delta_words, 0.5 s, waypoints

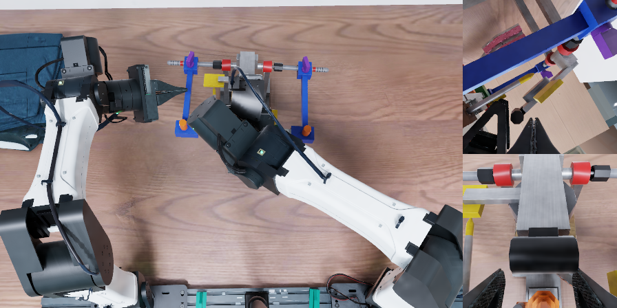R 22 680 329, 3 66 75, 100 1 -4, 47. L -98 660 364, 86 39 31, -9 -49 86, 0. Camera 891, 0 94 33, 100 0 0

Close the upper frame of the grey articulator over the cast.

R right 14 up 44 away 16 tipaway 7 cw 2 tipleft 1 open 1 L right 0 tipaway 0
